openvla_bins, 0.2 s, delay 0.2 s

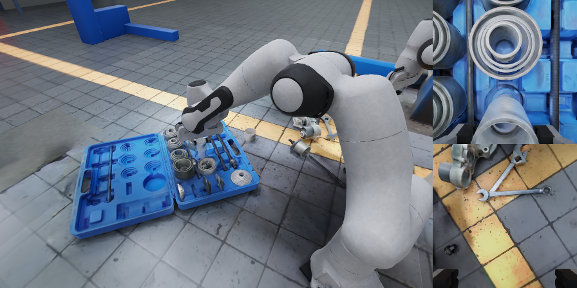R 747 -210 918, 0 76 65, 88 -30 36, 78. L -69 -11 978, 0 75 66, 95 -21 23, 46. Camera 759, 0 -75 -66

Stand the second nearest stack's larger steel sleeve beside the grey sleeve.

128 128 128 128 128 128 255 128 128 127 128 128 128 129
